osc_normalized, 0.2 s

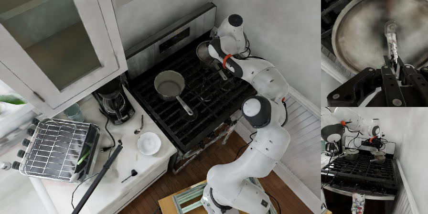R 768 -320 211, 35 -9 -93, 20 98 -2, 13. Camera 50 316 1198, 41 -16 -90, -37 -93 0

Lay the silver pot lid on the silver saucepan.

[0.018, -0.040, -0.101, 0.004, -0.005, -0.005, 1.00]
